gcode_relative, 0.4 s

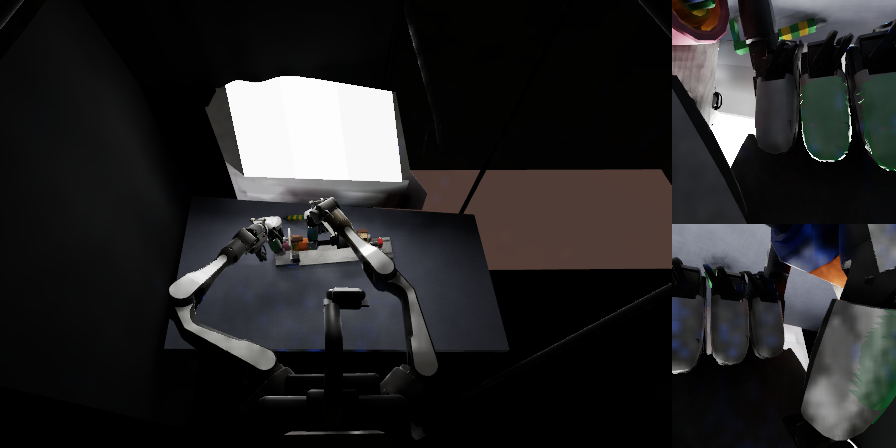R 508 100 94, -52 45 -73, -83 -6 56, 42, tips 29 107 71, 31 39 76, 19 75 5, 35 73 -7, 50 72 -24. L 495 212 84, -9 -76 -64, 96 12 -27, 41, tips 39 -112 66, 38 -45 70, 19 -76 8, 34 -74 -5, 46 -74 -24. Camera -182 24 1294, 54 -1 -84, 0 -100 1

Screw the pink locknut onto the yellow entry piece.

T1 G91 G1 X0.1 Y-0.4 Z-0.2 A-0.1 B-0.1 C0.1 S29.8
T2 G91 G1 X-0.3 Y2.7 Z-0.4 A0.4 B0.1 C-0.2 S22.9
T2 M100 (thumb) 0.7 8.0 -0.8
T2 M100 (index) -0.5 -7.7 -1.7
